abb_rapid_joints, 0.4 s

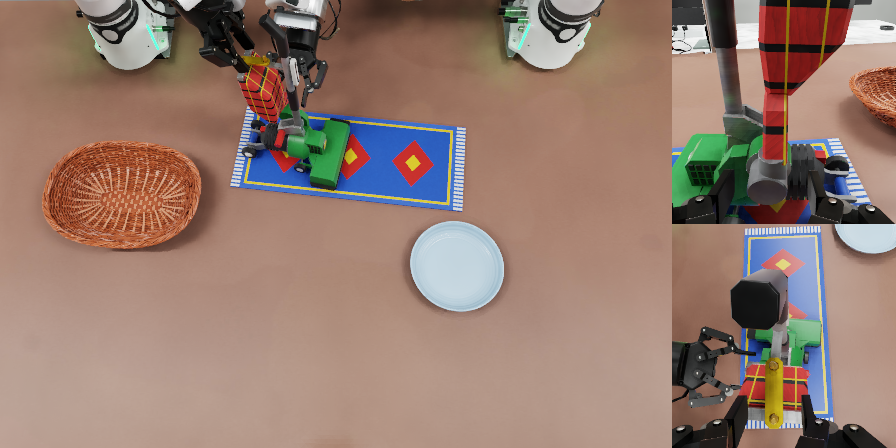R joints -61 60 122 -140 -48 115 3, 283 -154 340, 4 35 -94, 99 -11 0, 46. L joints -69 39 -24 -110 95 105 -143, 223 -101 112, 90 -19 -40, -21 -98 -1, 59. Camera 844 27 1039, -33 -2 -94, -2 100 -2
T_ROB_R: MoveAbsJ [-61.1,59.7,121.9,-139.9,-48.3,115.1,3.5], vmax, fine, tool0;
T_ROB_R: g_MoveTo 45.8;
T_ROB_L: MoveAbsJ [-68.8,38.7,-23.5,-110.3,95.4,104.9,-143.3], vmax, fine, tool0;
T_ROB_L: g_MoveTo 59.5;

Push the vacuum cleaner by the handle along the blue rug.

T_ROB_R: MoveAbsJ [-62.7,61.8,129.2,-135.2,-43.2,105.9,1.6], vmax, fine, tool0;
T_ROB_R: g_MoveTo 45.5;
T_ROB_L: MoveAbsJ [-70.5,38.3,-24.3,-111.1,94.1,103.2,-144.2], vmax, fine, tool0;
T_ROB_L: g_MoveTo 60.1;
